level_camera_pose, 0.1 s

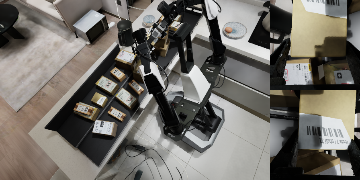R 50 682 701, -67 66 -34, -72 -46 52, 62. L 9 679 651, 10 65 75, 72 48 -51, 76. Camera 929, -10 90 42, 99 11 0
R512670425433566466428454552062 L502670413510565575572548449076

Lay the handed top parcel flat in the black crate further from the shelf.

R512671425433566466428454552020 L502670412510566575572547449077
